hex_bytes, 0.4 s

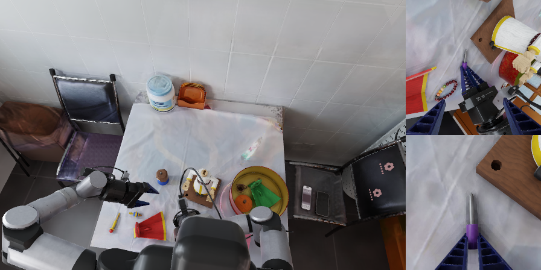R -51 1252 267, -17 85 49, 95 0 32, 13. L -194 1099 302, 68 73 9, 61 -63 47, 71. Camera 1264, 2 87 49, 100 -2 0

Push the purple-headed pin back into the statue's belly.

800800800800800800FFF8396236F56E07EE4983A0
